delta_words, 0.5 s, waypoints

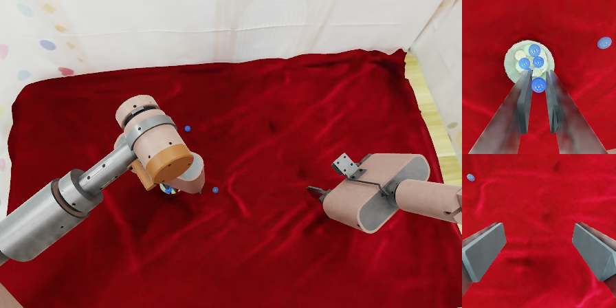R 195 582 184, -31 87 39, 77 -1 64, 67. L -105 639 191, 0 100 -1, 94 0 -35, 12. Camera 695, 2 93 38, 100 -2 0

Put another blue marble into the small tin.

R right 0 open 1 L left 1 down 12 tipaway 0 open 15
